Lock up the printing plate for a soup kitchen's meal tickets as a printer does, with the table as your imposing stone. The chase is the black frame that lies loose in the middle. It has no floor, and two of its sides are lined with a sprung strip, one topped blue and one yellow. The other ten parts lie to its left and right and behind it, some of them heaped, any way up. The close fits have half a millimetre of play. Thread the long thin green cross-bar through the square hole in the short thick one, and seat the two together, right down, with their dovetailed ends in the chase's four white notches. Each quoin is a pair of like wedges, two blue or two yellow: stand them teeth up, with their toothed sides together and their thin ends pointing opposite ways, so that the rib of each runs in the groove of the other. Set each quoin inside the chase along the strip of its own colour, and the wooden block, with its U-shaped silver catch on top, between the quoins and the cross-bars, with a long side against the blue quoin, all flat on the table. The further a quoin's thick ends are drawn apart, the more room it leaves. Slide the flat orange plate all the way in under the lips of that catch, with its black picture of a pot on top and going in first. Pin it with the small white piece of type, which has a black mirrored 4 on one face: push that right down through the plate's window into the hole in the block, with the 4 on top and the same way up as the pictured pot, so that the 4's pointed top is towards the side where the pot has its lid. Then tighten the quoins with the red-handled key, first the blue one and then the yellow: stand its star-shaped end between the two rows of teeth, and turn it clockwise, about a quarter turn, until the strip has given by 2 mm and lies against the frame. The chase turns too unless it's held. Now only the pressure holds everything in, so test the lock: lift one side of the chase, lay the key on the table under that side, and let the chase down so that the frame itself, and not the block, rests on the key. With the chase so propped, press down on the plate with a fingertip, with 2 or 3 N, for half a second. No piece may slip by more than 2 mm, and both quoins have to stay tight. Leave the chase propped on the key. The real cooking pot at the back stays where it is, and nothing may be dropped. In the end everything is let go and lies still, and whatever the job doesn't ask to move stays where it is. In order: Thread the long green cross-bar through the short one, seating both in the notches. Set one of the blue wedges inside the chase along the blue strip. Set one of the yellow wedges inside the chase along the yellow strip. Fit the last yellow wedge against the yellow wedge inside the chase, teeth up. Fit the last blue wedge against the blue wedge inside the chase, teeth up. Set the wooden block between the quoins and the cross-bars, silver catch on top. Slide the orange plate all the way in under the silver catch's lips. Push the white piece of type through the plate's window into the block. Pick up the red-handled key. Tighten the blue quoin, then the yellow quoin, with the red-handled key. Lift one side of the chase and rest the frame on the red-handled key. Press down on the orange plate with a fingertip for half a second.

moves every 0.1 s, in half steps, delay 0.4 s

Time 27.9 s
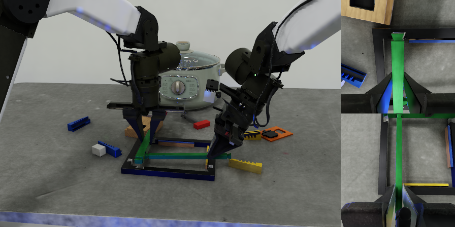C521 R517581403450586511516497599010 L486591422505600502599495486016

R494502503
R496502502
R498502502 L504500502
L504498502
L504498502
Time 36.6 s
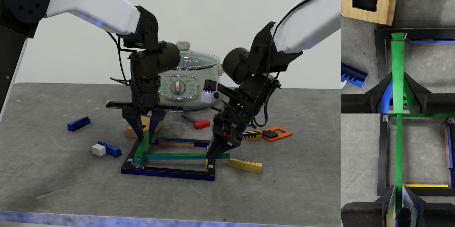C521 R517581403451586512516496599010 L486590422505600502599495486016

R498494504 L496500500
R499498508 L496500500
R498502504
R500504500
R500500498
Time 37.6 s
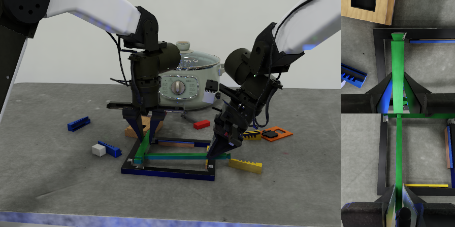C521 R517581403450586512516496599010 L486591422505600502599495486016

R498496502 L504498502
R498496502 L504500500
R498496502 L504498502
R498496502 L504498502
R498496502 L504500500
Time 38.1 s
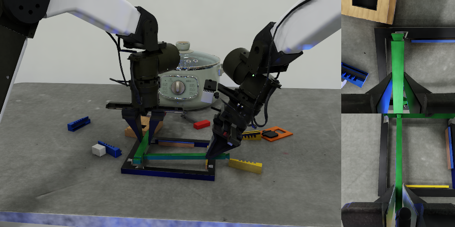C521 R517581403450586511516496599010 L485591422504600501599496487016

R498496502 L504500500
R498496502
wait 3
R506498499
R512498499
R514500499
R510506495501500506491
R507512493501500510491 L494502499
R505514493501500512491 L492502499
R503516494501498512491 L492502501
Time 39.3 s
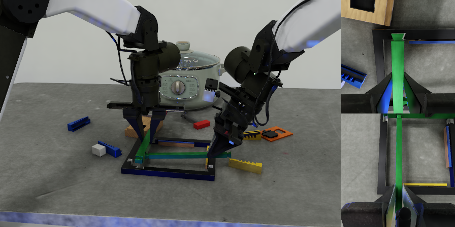C521 R518580403451586512516495599010 L487590422506600502599494486016

R506510495499498508491 L492500503
R506506495 L492500503
R506506495 L494500505
R506506495 L494502505
R505506493 L494502505
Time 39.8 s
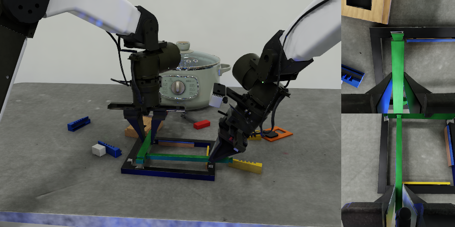C521 R518582403444582514517495598010 L487590421507600501599494486016

R505506493 L494502505
R505506493 L494502503
R505506493 L496502502
R505506493 L496500502
R506506495 L496502502
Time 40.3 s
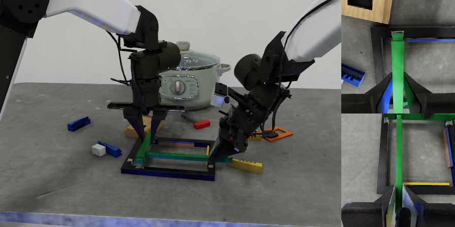C521 R518582403443581514516495599010 L487590422506600501599494487016

R506506495 L494502503
R506506497 L494500503
R506504497 L496500500
R506504497 L496500500
R504504500
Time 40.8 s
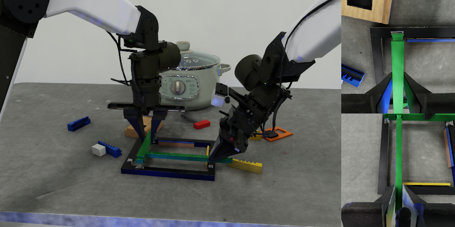C521 R518582403442581513516496599010 L487590422507600501599494486016

R504504500
R504504500
R504502500
R504502500
R504502502
R502502504
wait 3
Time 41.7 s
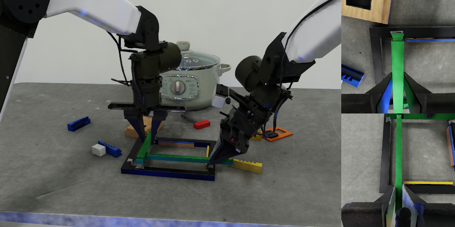C521 R518582402442581512516497599010 L487590421506600501599494486016

hold
R498496502
R498492504
R498494502
R498496500
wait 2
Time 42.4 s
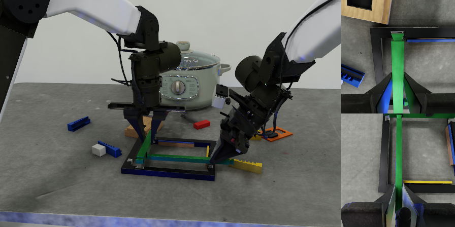C521 R519582402443581512516496599010 L487590422506600502599494486016

R498498500
R494498499
R494498501
R494498501
R494498503
R494498501
R492500501
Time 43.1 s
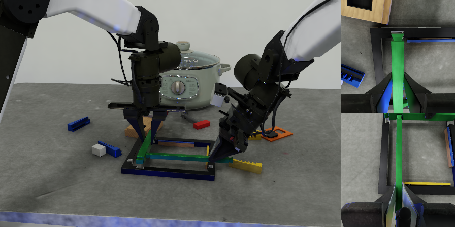C521 R518582402443581512516496599010 L487590422506600502599494486016

R488500501
R490498503
R496498500
hold
hold
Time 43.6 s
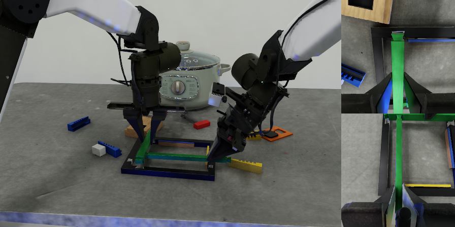C521 R517582403444582513516496599010 L487590422506600501599495486016

R490502501 L502502500
R482504504 L500504500
R478506504 L500504500498500502490
R478508504500500502491 L500506502
R480506504 L502504502
R482506504 L502502502
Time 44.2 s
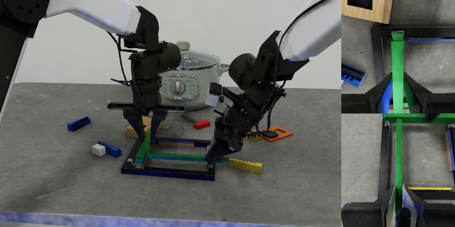C521 R515582403443581512516496599010 L487590421506600501599494486016

R484504504500500502490 L502502502
R486504503
R486506503 L502504502
R486506501500500502491
R492504501
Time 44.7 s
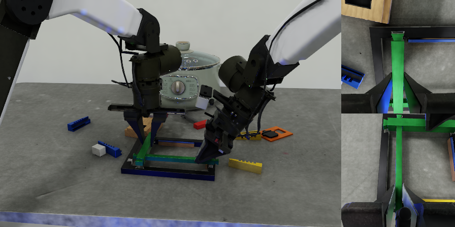C521 R511583404442581512516496599010 L487592421505600500599495486016

R496502500
hold
hold
R498506498 L500506498
R498510498 L500510496
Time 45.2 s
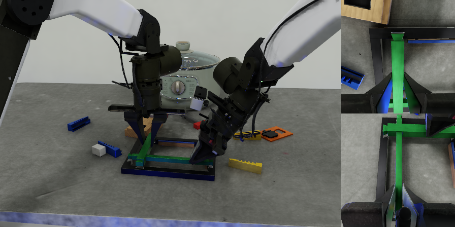C521 R508584404442580513516496599010 L487592422505600501599495486016

R498512498 L500512496
R498512500 L500510498
R498508500 L500506498
hold
hold
hold
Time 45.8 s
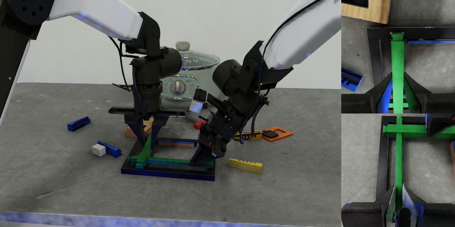C521 R508585404442580513516496599010 L487593421505600501599495486016

R500506500 L500504498
R500508500 L500508500
R500510500 L500510500
R502512500 L500510500
R502508500 L500508500
R500506500 L500506500
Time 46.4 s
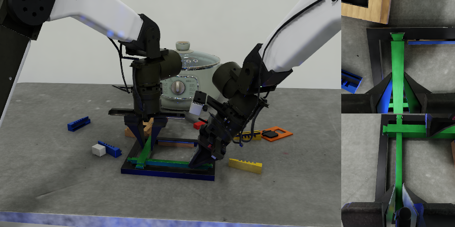C521 R508586404441580513516496599010 L487594422505600501599495486016

R500506500500500500514 L500504500498500500514
R502506500500500500506 L500504500498500500507
R502506500
hold
hold
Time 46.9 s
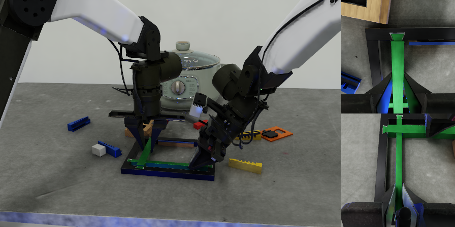C521 R508587404441580513516496599011 L487596421505600501599496486017

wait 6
R500490498 L498490500
R500480498 L498480500
R500462500 L498464500
R498448502 L498450498
R500464502 L478462500496512502540
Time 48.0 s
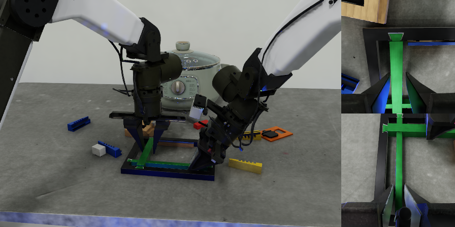C521 R508588404441580513516496599016 L487596421505600500599495487023

R500486498 L456482502488524505540
L444496504483532508540
L446498501483536508523
L449500497482538506511
L454498499482534506500
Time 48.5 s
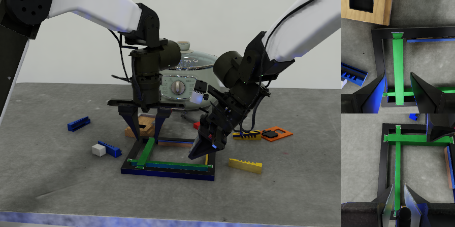C521 R508581404441580513516496599016 L485589422504600499598496482047

L468498499488524503500
L474498497490520503500
L476498498490518503500
L476500498490516505500
L480500498492514503500
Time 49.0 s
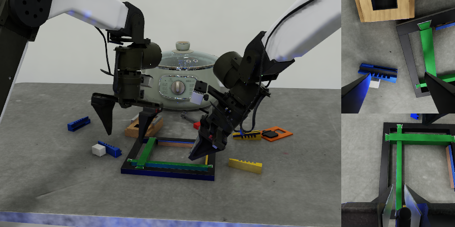C521 R508581404441580512516496599016 L473589423497599486591497459080

L483498496492512503500
L484498498492510503500
L484500498492510503500
L484500498492510501500
L489498495494508501500
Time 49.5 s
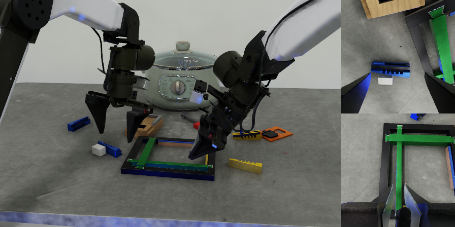C521 R508581404441580512516496599016 L467588423493598482586497448080

L495498494
L501500494
L502500496
L502500496
L501500494
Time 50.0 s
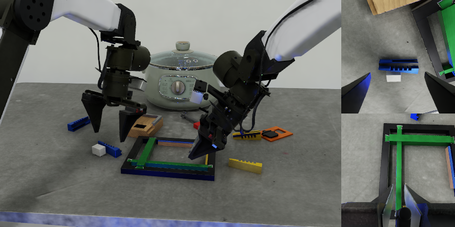C521 R508581404441580513516496599016 L464588423490597478582496443080

L502500496
hold
hold
hold
hold
R523494506497516494500 L500516498
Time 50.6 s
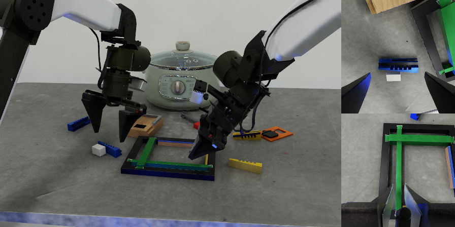C521 R508581404441580513516496599016 L464588423489597478582496442080

R545488510495532488500 L500532498
R557486510493540487500 L502534502
R561490510491544487500 L503526506
R561490508491544487500 L502512504
R561488510491544487500 L500504502
R561488510491544487500 L500502502502500500478
R561488510491544487500 L500502502502500500478
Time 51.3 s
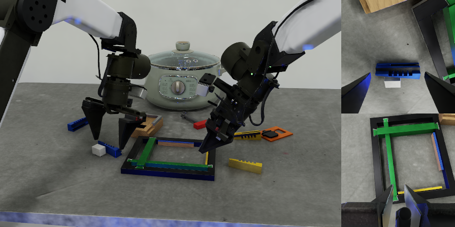C521 R515578406449584521533496594016 L464593422489597477582496442080

R561486510493542487500 L500500502502500498489
R561486510492542485500 L502500502502500498491
R561484512492544485500 L500500502502500500491
R561484510493544487500 L500500502502500500491
R563486510493544487500 L500492502
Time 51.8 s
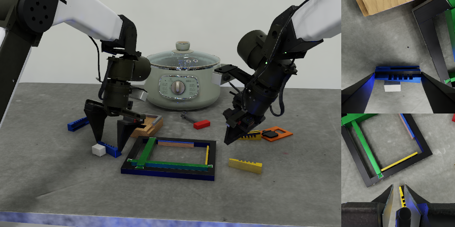C521 R530574408467590530562496578016 L464594422489597477582496442068

R563486510493544487500 L502484502
R563484510493544487500 L500468500
R563486508493544487500 L500454498
R551490505493534489500 L506460497498516500490
R539494504495526490500 L514474497498532502490
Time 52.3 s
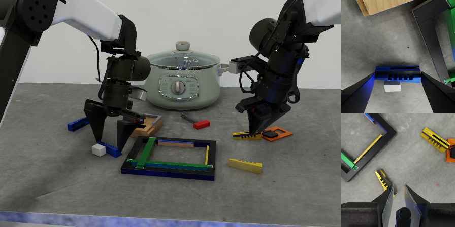C521 R544570411488594532584492554016 L464594422489597478581496442068

R522498502497514494500 L518484496498542502490
R510500501498508496500 L518488498498544502490
R506502501 L516490500498546502490
R504502502 L514492501498546502490
R504500502 L518492500498546502490
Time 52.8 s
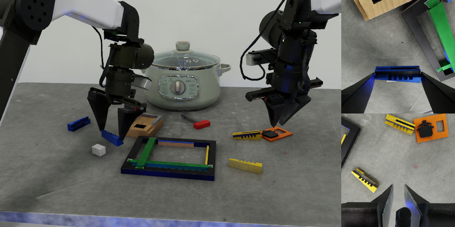C521 R555567412504596529594487531016 L466587423488597480574496433068

R506500501 L518494500498544502490
L516494500498544502490
L518496502498544502490
L520496504500546502490
L520498502500546502490
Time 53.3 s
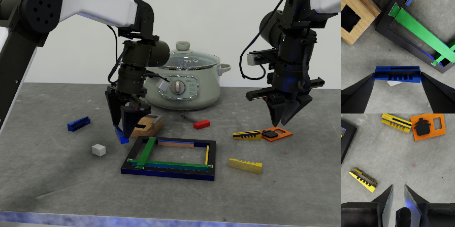C521 R555567412505596528595486529016 L471585423482597486546496411068

L520498502498546502490
L518498502498546502490
L519498504500546500490
L520498504500544500490
L522494504500544500490
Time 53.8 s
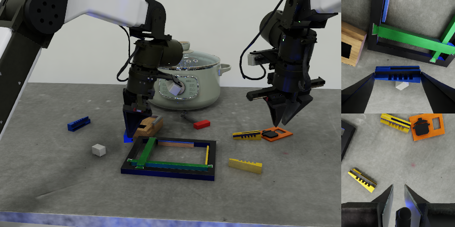C521 R556567412506596528595486529016 L476584423477597494512496401068

L522494502500546500490
L520494502500546500490
L520494502500546500490
L522496504500546500490
L522496504500546500490
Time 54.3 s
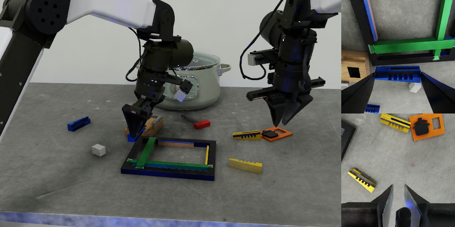C521 R556567412506596528595486529016 L480585424475597502476496403068

L522496502500544500490
L522496502500544502490
L522496502500546502490
L522498502500546500490
L522498504500546500490
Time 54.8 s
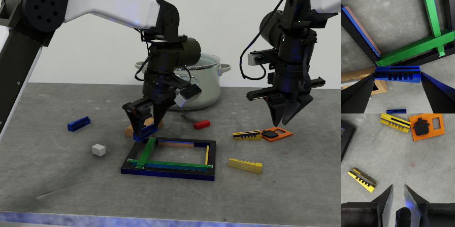C521 R556567412506596528595486529016 L485585424478597510444496417068

L524498504500546500490
L524500502500546500490
L524500500500546498490
L526502499500546498490
L526502499500544498490
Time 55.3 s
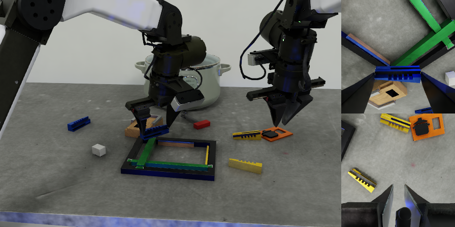C521 R556567412506596528595486529016 L490585425482597518419495442068

L518500500498530500490
L514500499498526500490
L514502499500526500490
L518506498498530500490
L514502499498520498490
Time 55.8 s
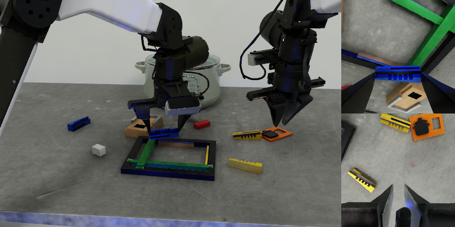C521 R556567412506596528595486529016 L494587426489597523404495472068

L512502499498518498490
L510504499500518500490
L506504497500512500490
L504500498498506500490
L502498498
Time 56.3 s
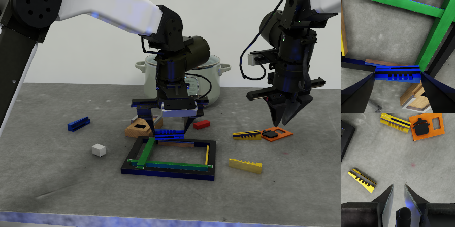C521 R556567412506596528595486529016 L497587426493597524401495490068

L502498498
hold
hold
hold
hold
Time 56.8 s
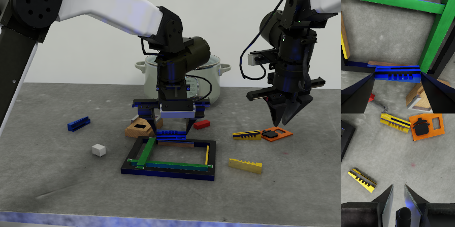C521 R556567412506596528595486529016 L498588427494597525400495496068

hold
hold
L500512500
L500522502
L500528504
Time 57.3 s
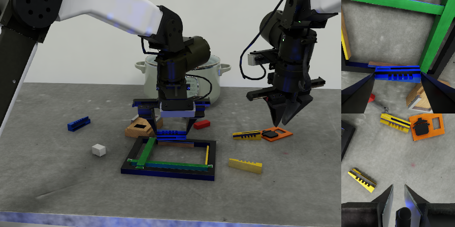C521 R556567412506596528595486529016 L498588426495597524400495497068

L502528504
L502522504
L502516502
L500510502
L500504500
L500502500502502500514
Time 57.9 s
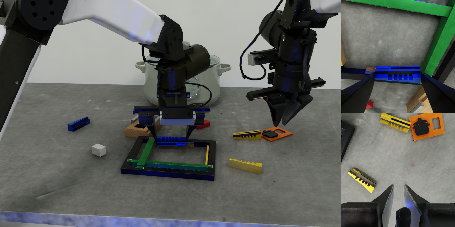C521 R556567412506596528595486529016 L498593427494597524400495497068

L500502500502502500506
hold
hold
hold
hold
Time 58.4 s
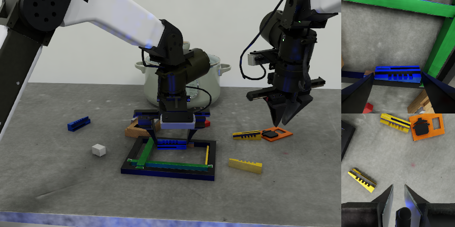C521 R556567412506596528595486529016 L498594427495597524400495497073

hold
R487508495496486498500
R477518490492472497500
R470522485490462497500
R468524483488458497500
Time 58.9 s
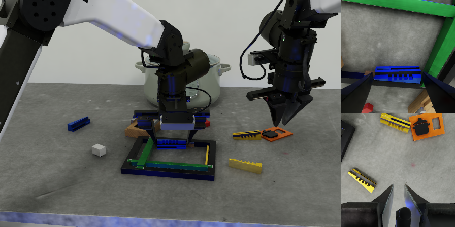C521 R556567412506596528595486529016 L498594427495597525400495498073

R468522483488458497500 L500490500
R468522483486458497500 L500480500
R468520485488460497500 L500472500
R468520483488460497500 L498468498
R466520483488460497500 L473474493498484496500
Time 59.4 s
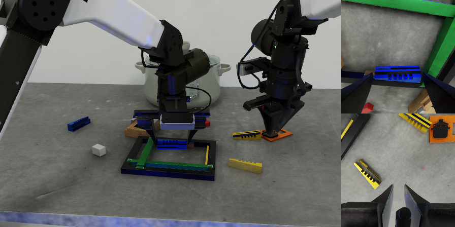C521 R551572410503597523586486549016 L498594427495597525400495498073

R466520483486458497500 L451480489497468492500
R468520483486458497500 L437486490497456488500
R468520483486460497500 L439486490499454486500
R474516484488468499500 L443486490498456484500
R479512486490476501500 L445484489498456484500
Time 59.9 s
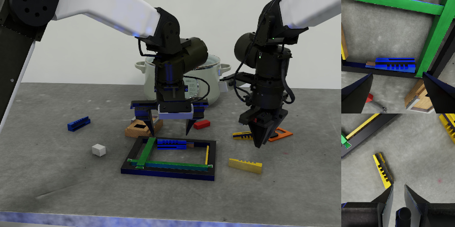C521 R544577407501599513567489574016 L496588426495597525400497493073

R487504491494486503500 L443484490498456484500
R491500493496492502500 L443484490498454484500
R495498494 L443484490498454484500
R496498496 L443484490498456484500
R494498497 L443484490498456484500
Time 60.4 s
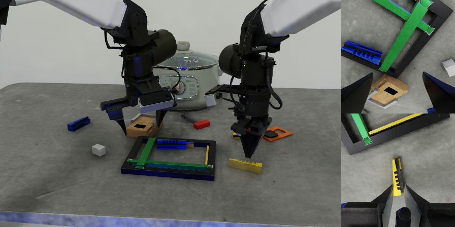C521 R539581405502600506547494588016 L481584423495597523408505460073

R495498494 L445484489498456484500
R495500494 L444486487499456486500
R498500496 L448486487499460486500
L465490491497472488500
L473492493497476490500
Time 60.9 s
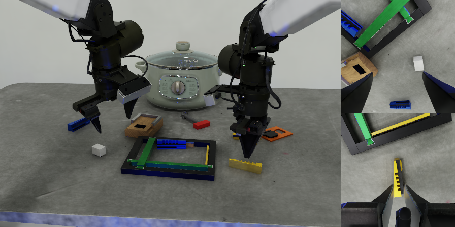C521 R538581405501600506545495589016 L467580421498598522429514431073

L477494492499478490500
L477492492499478492500
L481494496499482492500
L485496495499486492500
L492496497497490494500
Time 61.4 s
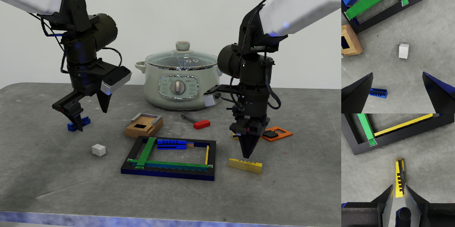C521 R538581404500600505545495589016 L457577420499598521449518416073

L494496497497492494500
L492496497499490494500
L490494499501488494500
L490494499499488494500
L496496498500492496500
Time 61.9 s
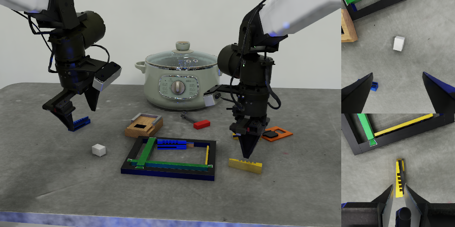C521 R538581404500600505545496589016 L452576419500598521459519411073

hold
hold
hold
hold
R502512500
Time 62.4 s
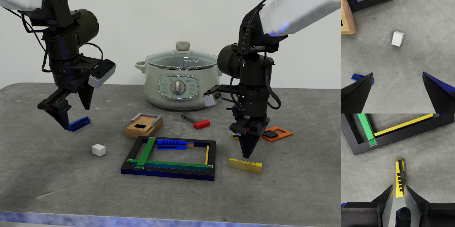C521 R538581404500600505545496589016 L450575418500598521465520408073

R502522500
R502522500
R500516504
R500512504
R502514502
